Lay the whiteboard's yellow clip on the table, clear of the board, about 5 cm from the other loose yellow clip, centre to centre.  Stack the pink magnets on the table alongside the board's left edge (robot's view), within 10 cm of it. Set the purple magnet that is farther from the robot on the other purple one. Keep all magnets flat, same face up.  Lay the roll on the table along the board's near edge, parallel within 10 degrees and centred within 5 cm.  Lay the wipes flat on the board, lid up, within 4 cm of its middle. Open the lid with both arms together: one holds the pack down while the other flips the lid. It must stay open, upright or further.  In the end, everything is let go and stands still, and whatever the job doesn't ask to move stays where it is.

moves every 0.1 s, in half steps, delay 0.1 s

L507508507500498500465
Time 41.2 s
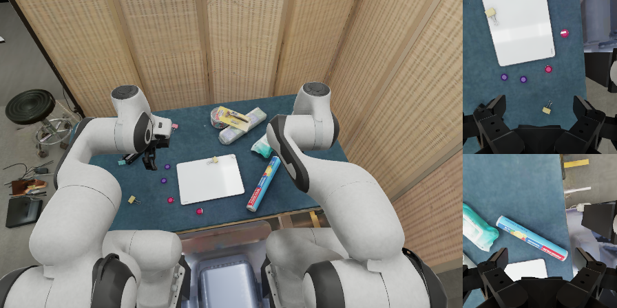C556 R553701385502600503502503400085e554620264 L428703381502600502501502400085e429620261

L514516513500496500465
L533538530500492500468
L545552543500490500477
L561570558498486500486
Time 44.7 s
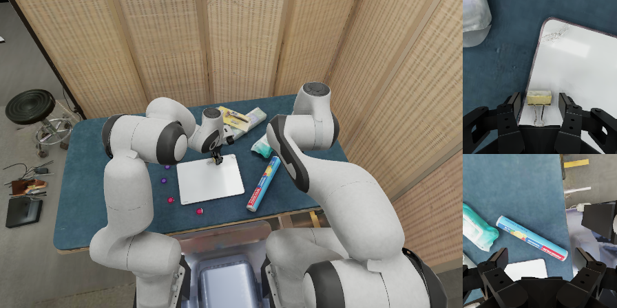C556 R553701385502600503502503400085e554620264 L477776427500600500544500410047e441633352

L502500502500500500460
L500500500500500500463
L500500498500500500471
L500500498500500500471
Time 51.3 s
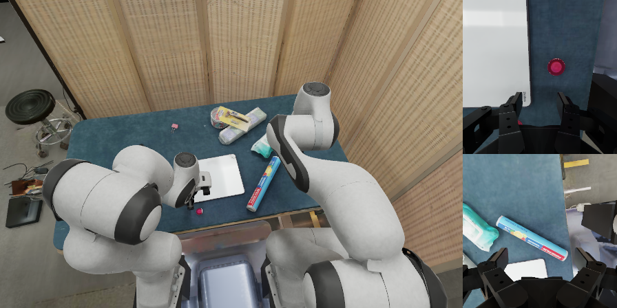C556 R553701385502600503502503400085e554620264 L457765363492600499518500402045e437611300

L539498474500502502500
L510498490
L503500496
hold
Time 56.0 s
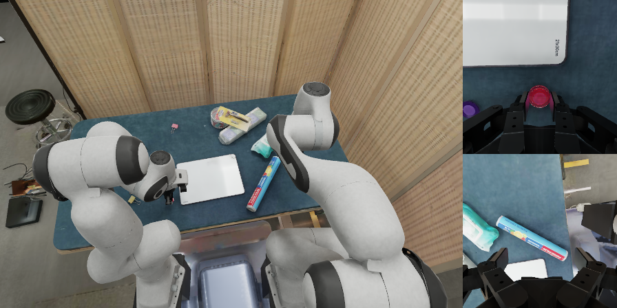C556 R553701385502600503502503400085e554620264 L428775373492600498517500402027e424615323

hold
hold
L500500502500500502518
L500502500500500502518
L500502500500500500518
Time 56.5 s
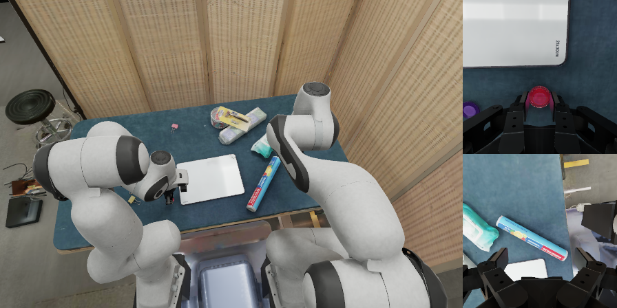C556 R553701385502600503502503400085e554620264 L428775374491600498518500402034e424615323

L500502500500500500512
hold
hold
hold
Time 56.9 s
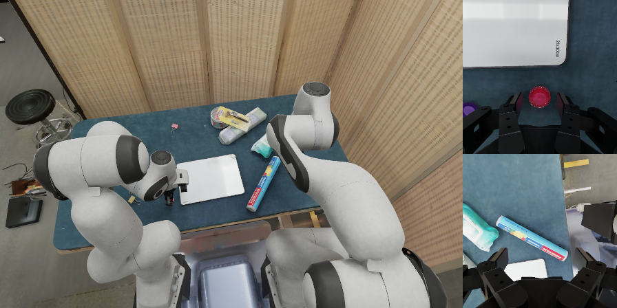C556 R553701385502600503502503400085e554620264 L428775374491600498518500402045e425615323

L500486500
L500472500
L495444515
L490430531500500498500
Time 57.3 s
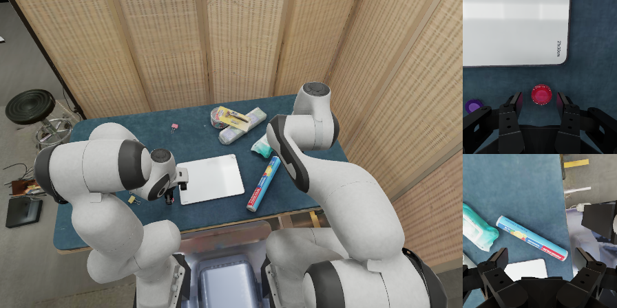C556 R553701385502600503502503400085e554620264 L428770375491600499518500402045e427614319

L486452581501502494500
L480484614499502492500
L470512635499500492500
L468510632499500492500
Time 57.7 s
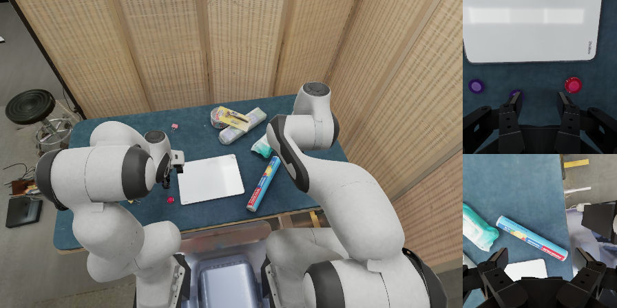C556 R553701385502600503502503400085e554620264 L423765396496600499517500402045e427614319

L478498612501500494500
L483498595
L487504563499500496500
L491504541
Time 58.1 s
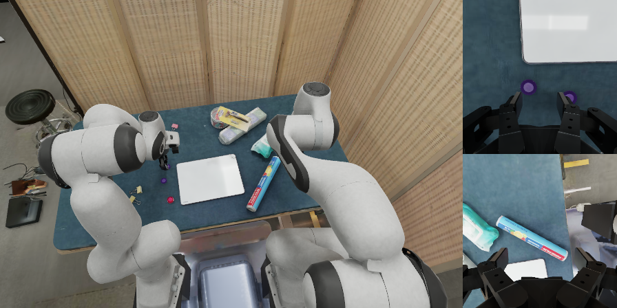C556 R553701385502600503502503400085e554620264 L420765414499600500518500402045e420619332

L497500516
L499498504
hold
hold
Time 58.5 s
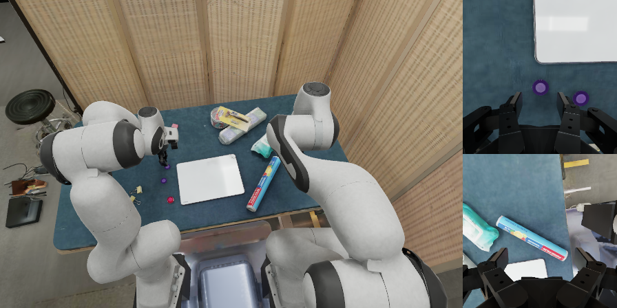C556 R553701385502600503502503400085e554620264 L419765418500600499517500402045e418622337

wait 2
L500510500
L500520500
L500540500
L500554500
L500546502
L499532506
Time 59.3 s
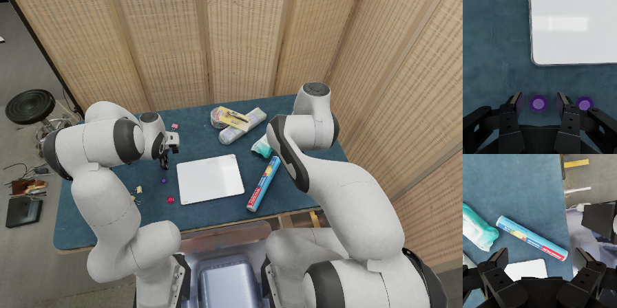C556 R553701385502600503502503400085e554620264 L419774417500600499517499402045e417625341

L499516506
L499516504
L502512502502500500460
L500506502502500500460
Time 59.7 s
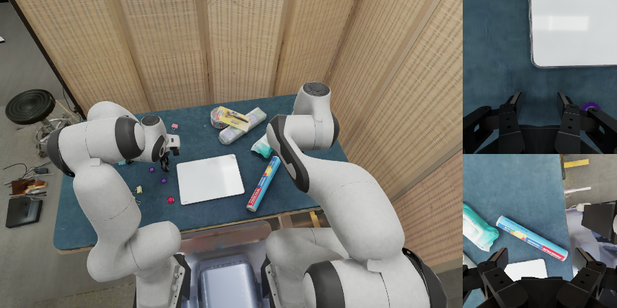C556 R553701385502600503502503400085e554620264 L419777417500600500517500401042e416627344

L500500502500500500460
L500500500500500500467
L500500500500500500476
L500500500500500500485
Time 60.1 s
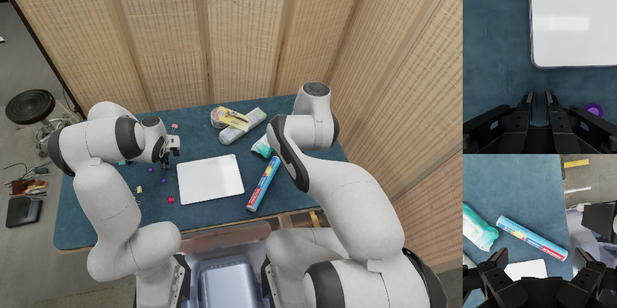C556 R553701385502600503502503400085e554620264 L419777418500600500517500401005e416627345

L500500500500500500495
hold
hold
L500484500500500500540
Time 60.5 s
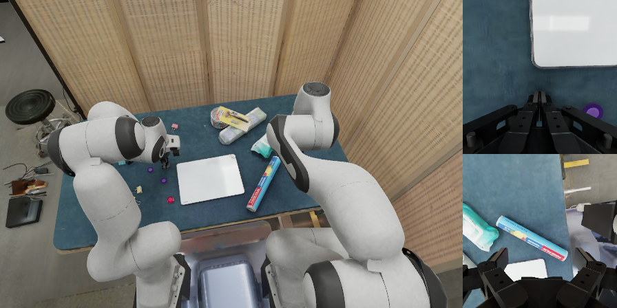C556 R553701385502600503502503400085e554620264 L419777418500600500517500401001e416626343

L500468500500500500540
L479438494500500500540
L458420486498500500532
L422446480498500498524
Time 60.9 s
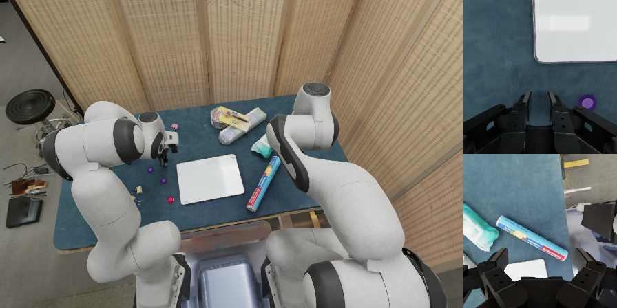C556 R553701385502600503502503400085e554620264 L415767417499600500517500402030e416623338

L405484477498500498515
L426514481500500498506
L453510490
L492498501
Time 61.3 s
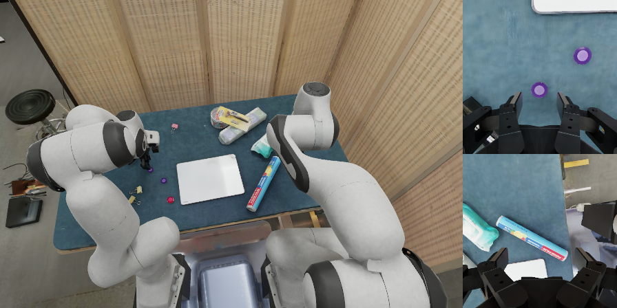C556 R553701385502600503502503400085e554620264 L399765413500600500518500402045e414621333

hold
hold
hold
L500510500
L500520500
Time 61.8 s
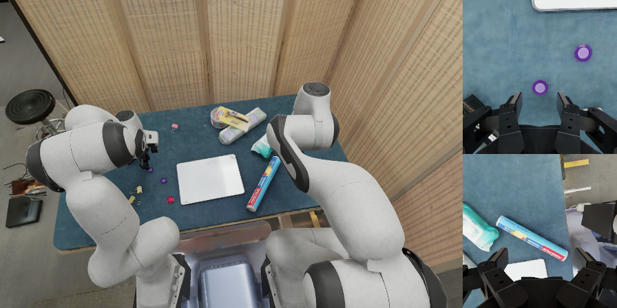C556 R553701385502600503502503400085e554620264 L399765413500600500517500402045e413621333

L500542500
L500554502
L500546502
L499530504
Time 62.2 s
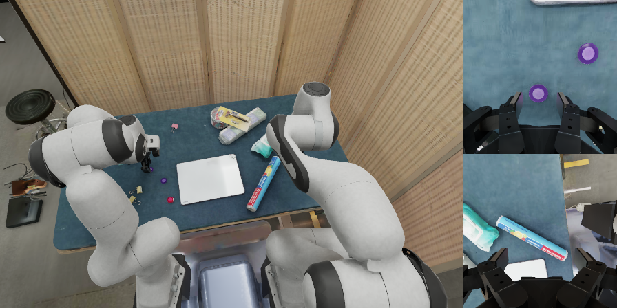C556 R553701385502600503502503400085e554620264 L399774413500600500517499402045e411624338

L497516504
L500518502
L500514502500500500460
L500506502500500500460
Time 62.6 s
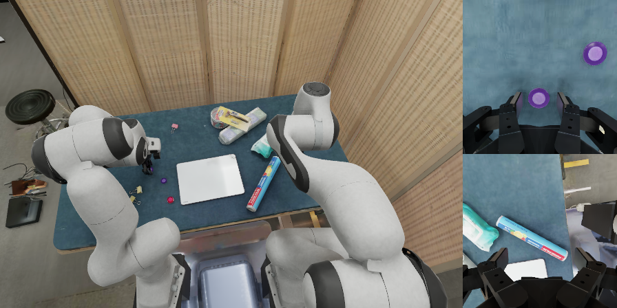C556 R553701385502600503502503400085e554620264 L399777413500600499517499401042e409626341

L500500502500500500460
L500500500500500500467
L500502500500500500473
L500502500500500500473
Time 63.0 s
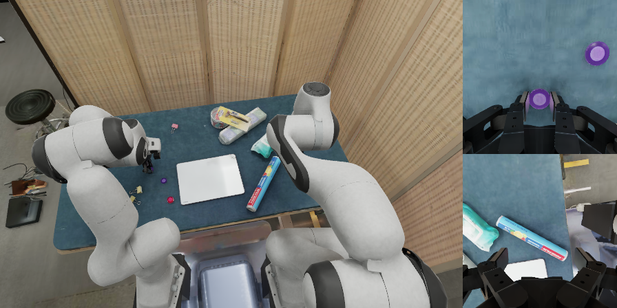C556 R553701385502600503502503400085e554620264 L399777413500600500517500401027e409626341

L500490500500500500473
L500478500
L505450495
L512430490
L544440461
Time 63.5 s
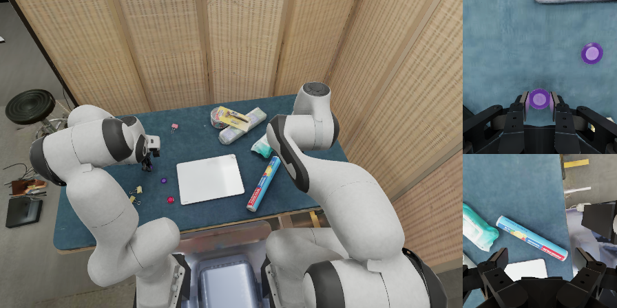C556 R553701385502600503502503400085e554620264 L400769413500600500517500402027e413623336

L570464439
L579492433
L564498448
L538498468
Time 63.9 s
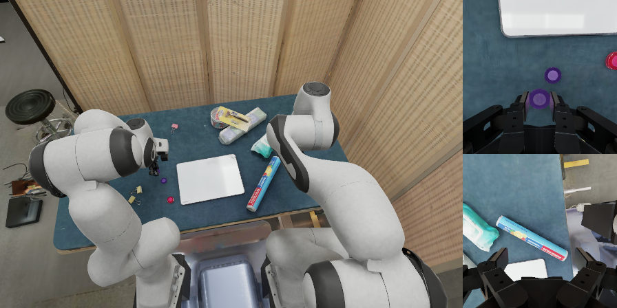C556 R553701385502600503502503400085e554620264 L413765401500600499517499401027e420617326

L524500478
L510498492
L504498499
hold
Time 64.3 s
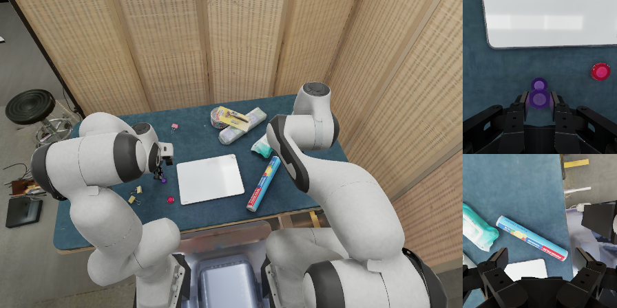C556 R553701385502600503502503400085e554620264 L416765398500600499517499401027e423616324

hold
hold
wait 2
L502516500
L502530500
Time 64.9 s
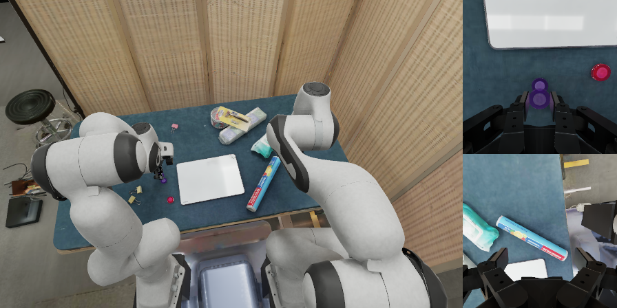C556 R553701385502600503502503400085e554620264 L417765398500600500517499401027e422616325

L504548501
L504552503
L501538504
L499524504
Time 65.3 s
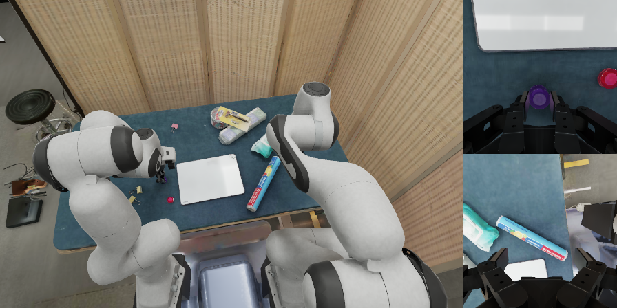C556 R553701385502600503502503400085e554620264 L418774398501600499517499401027e419619331

L495508503
L498504502
hold
hold
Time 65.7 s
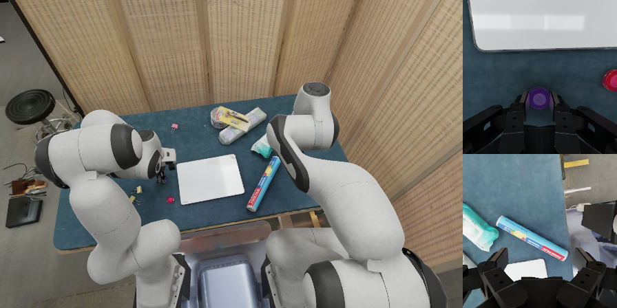C556 R553701385502600503502503400085e554620264 L417775398500600500517500401027e418620334

hold
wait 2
L500502500502500500518
L500502500502500500518
L500502498500500500518
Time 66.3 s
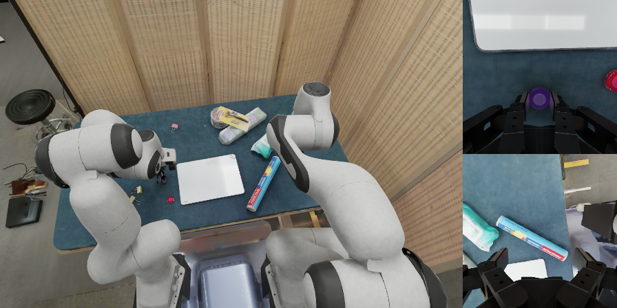C556 R553701385502600503502503400085e554620264 L417775398500600500517500401034e418620334

L500500498500500500512
hold
hold
hold
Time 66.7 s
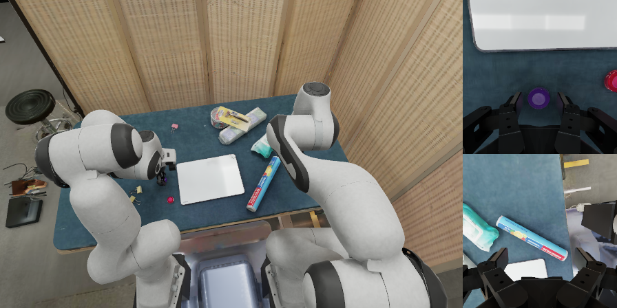C556 R553701385502600503502503400085e554620264 L417775398500600500517500401045e418620334

R495514503500492500487 L500486500
R491530505500484500487 L500470500
R479566513498466500491 L503436496
R474590518498452500500 L503412492
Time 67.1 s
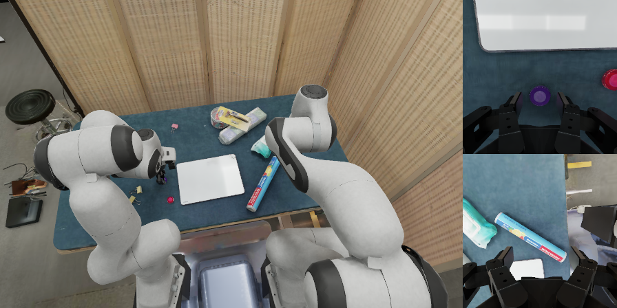C556 R551707385502600503516502401072e555618268 L417770399500600501517501402045e421618328

R465618524498440502500 L517406483503498474500
R463628526498434502500 L529416477507496448500
R461632528498432502500 L536438472513496429460e526486434
R462630530498430502500 L539434474518496422460e513490441
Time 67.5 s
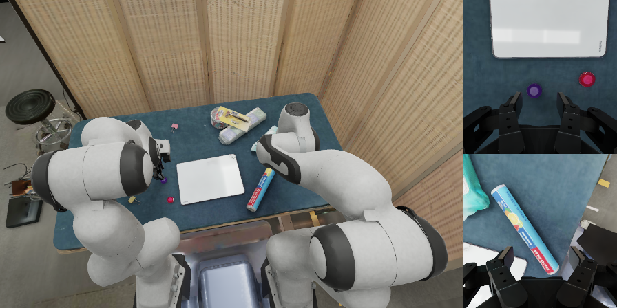C556 R543733389501600501560500420072e557613286 L420756395520598502520498402042e428613314

R467616527500438502500 L540444483517498436460e506492454
R471604523500448502500 L526464492514498458467
R478568518500464502500 L509494495504500487476
R485542514498478502500 L504500501500500498485
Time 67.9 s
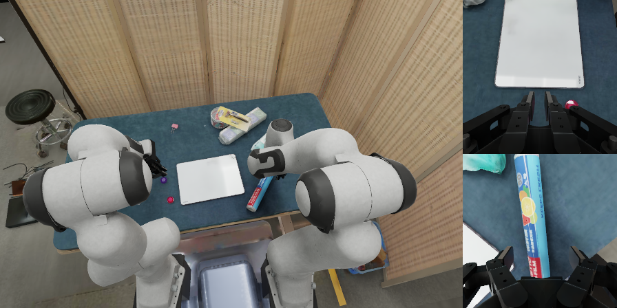C556 R538753393500600500584500446072e554611307 L425748392549587510521500402010e429612308

R494512509500490500500 L500500502500500500495
R498502502
hold
hold
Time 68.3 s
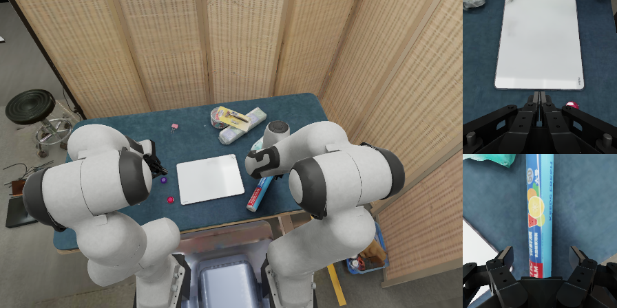C556 R537756394500600500588500452072e552612314 L425748392549587511521500402002e429612308

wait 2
R500514500
R500526500
R498554502
R495572503
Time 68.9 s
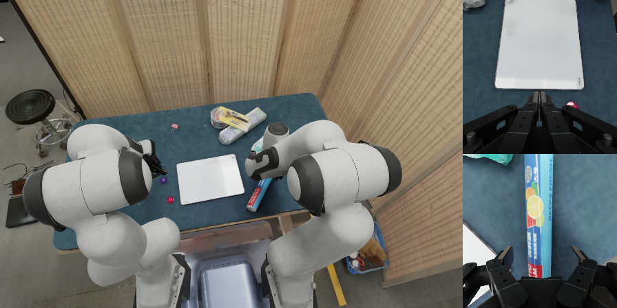C556 R537760394500600500588500452072e551613317 L425748392549586510521500402002e429612308

R495570503
R497558506
R497534506
R499528504
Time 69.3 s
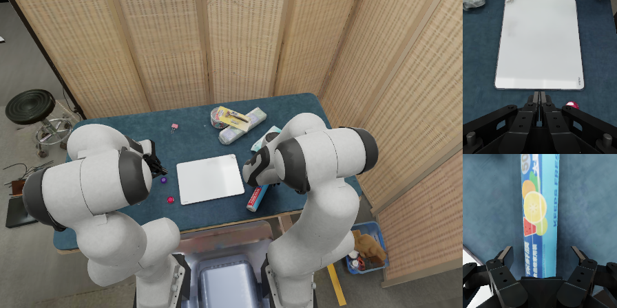C556 R536773394500600500588500452072e546617331 L425748392549586510521500402002e429612308

R502516502500500502460
R502508502500500502460
R500500502500498500460
R498500502500498500460
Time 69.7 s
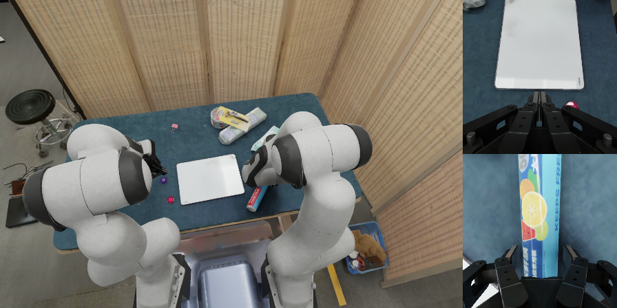C556 R536775394500600500588500453048e546619334 L425748392549586510521500402002e429612308

R498500500500500500460
R500502500500502500460
R500500500500500500460
R500500500500500500460
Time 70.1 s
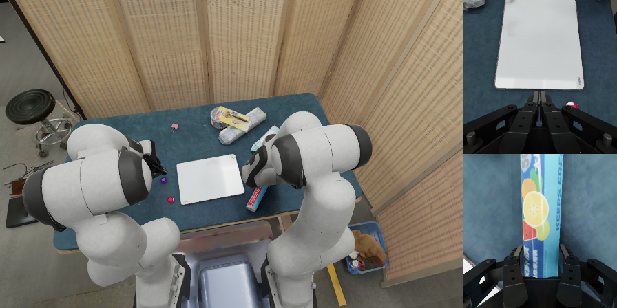C556 R536775394500600500588500452042e546618332 L425748392549586510521500402002e429612308

R500488500
R500474500
R498438500
R496414497
R458420474500518500490
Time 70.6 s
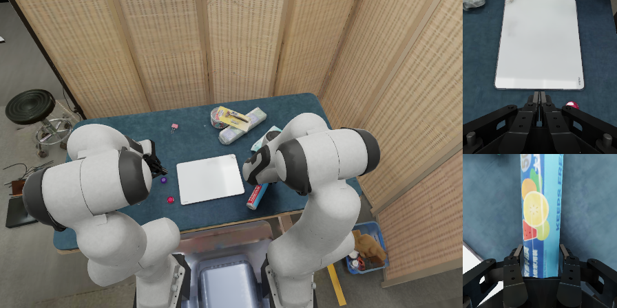C556 R536765395500600500588500453042e548615325 L425748392549586510521500402002e429612308

R423444454500536500490
R389488438498542498490
R387508441500546498490
R388518443500548500490
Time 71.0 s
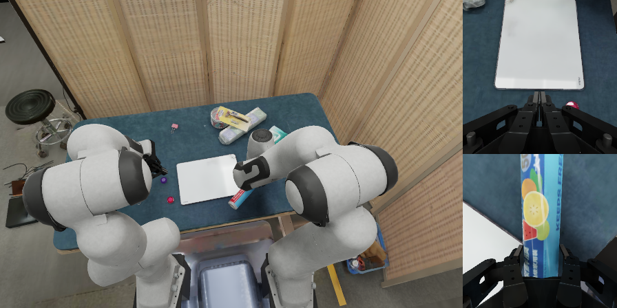C556 R517759384500600499570499429042e548612313 L425748392549586510521500402002e429612308

R384518443502550500490
R387516441500548500490
R388516445500548500490
R401514454500542500490
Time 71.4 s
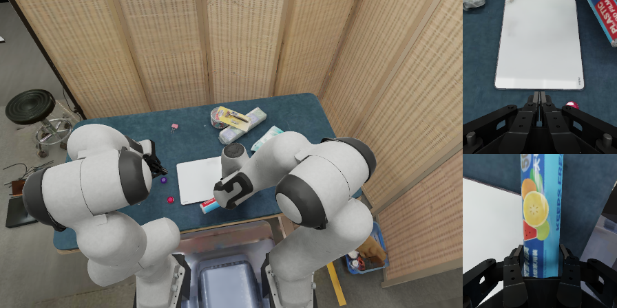C556 R493763371500600499540499408042e541613314 L425748392549586510521500402002e429612308

R414512460502534500490
R444506474502524500490
R464504483500516500490
R487502496500508500490
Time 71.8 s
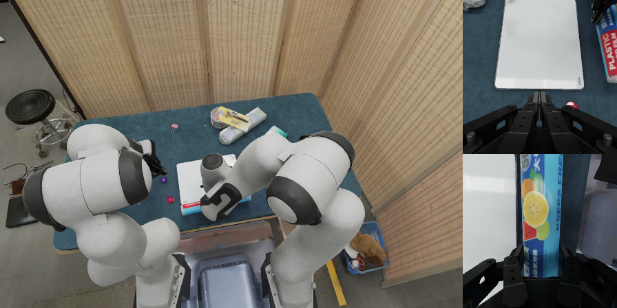C556 R480765365500600500522500402042e537615317 L425748392549586510521500402002e429612308

R494500501
hold
hold
hold
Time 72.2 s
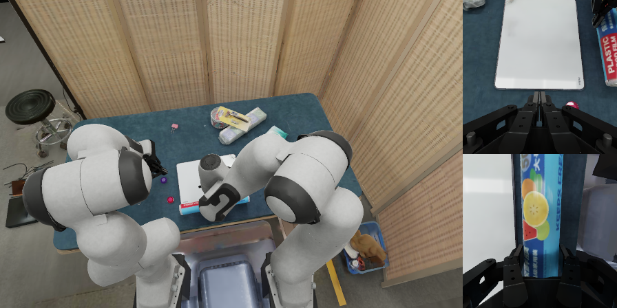C556 R479765365500600500521500402042e535615319 L425748392549586510521500402002e429612308

R500514502
R500528502
R500542502
R500542502
R498530502
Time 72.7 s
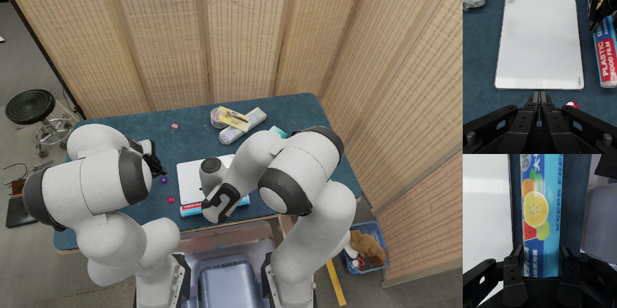C556 R480772365500600500521500402042e533617323 L425748392549586510521500402002e429612308

R498522502
R498510502
hold
hold
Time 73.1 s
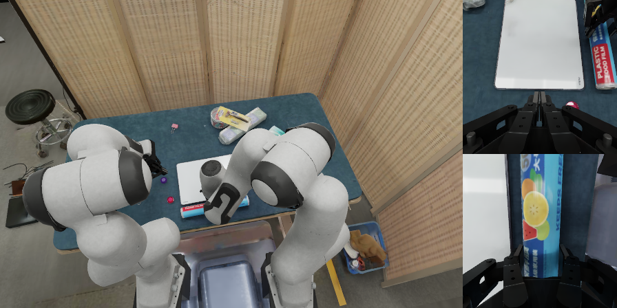C556 R480775365500600500521500402042e530619327 L425748392549586510521500402002e429612308

hold
R500500500500500498524
R500500500500500498524
R500500500500500500524
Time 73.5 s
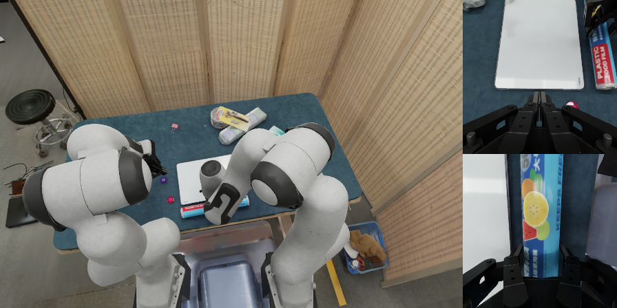C556 R479775365500600500521500402050e530619327 L425748392549586510521500402002e429612308

R500500500500500500516
R502502500500500500507
hold
hold
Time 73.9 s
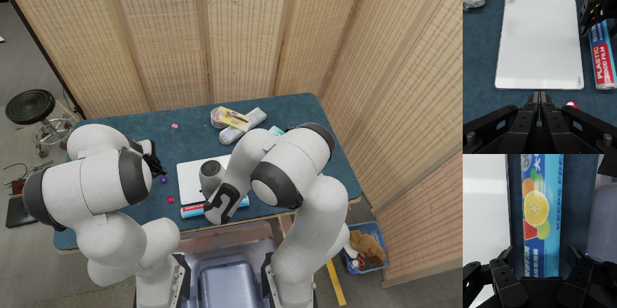C556 R480775365500600500521500402066e531619326 L425748392549586510521500402002e429612308

R500488500
R500474500
R500440498
R502418498
R519406518500496500500
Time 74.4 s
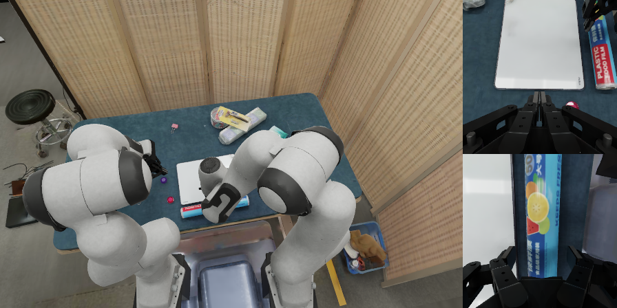C556 R479765365500600501521501402066e536616318 L425748392549586510521500402002e429612308

R536408539502492500500
R562450574504486503519
R573486590504480503519
R582514600503480505515
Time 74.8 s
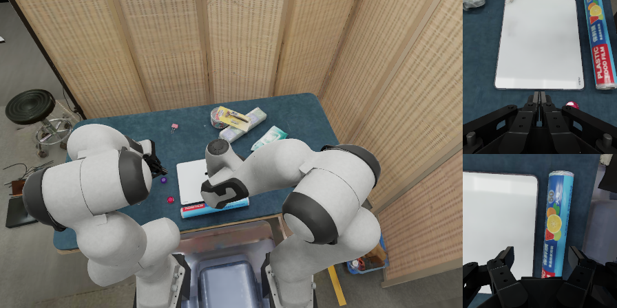C556 R490752378499600503531503405080e544612309 L425748392549586510521500402002e429612308

R577510603507482505506
R574502600507480505500
R574504597506480503500
R575508601506482503500
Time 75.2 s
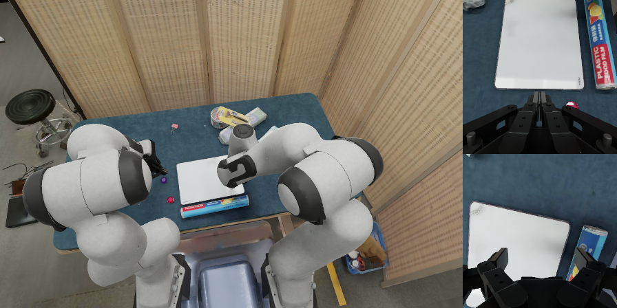C556 R507753399495600507544509410085e545614318 L425748392549586510521500402002e429612308

R573508602505480505500
R574506598505480505500
R574504600505480505500
R574504600508480503500
